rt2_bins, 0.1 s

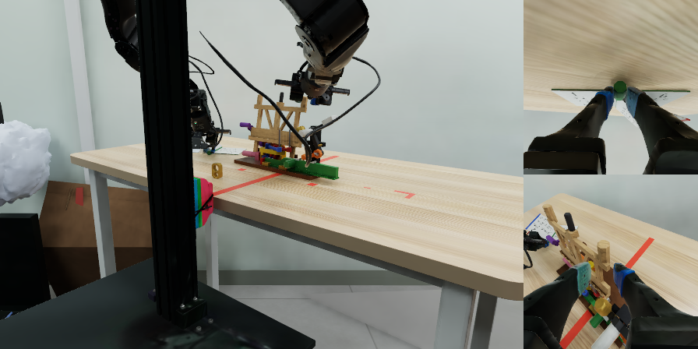R 379 -50 183, 67 64 -38, 64 -76 -13, 24. L 381 300 13, 50 24 -83, -43 90 -1, 14. Camera -400 -547 230, 75 61 -25, 63 -77 0

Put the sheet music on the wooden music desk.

0 128 128 128 128 128 128 194 125 128 135 128 128 128 255
